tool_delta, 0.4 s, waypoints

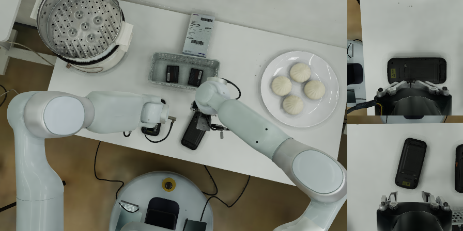R 106 1148 163, 0 100 -1, -96 1 26, 59. L -79 1196 129, 0 100 0, 24 0 97, 0. Camera 1233, -1 99 13, 100 1 0

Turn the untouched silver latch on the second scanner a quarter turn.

R500500501500500499501 L494493500500499506500
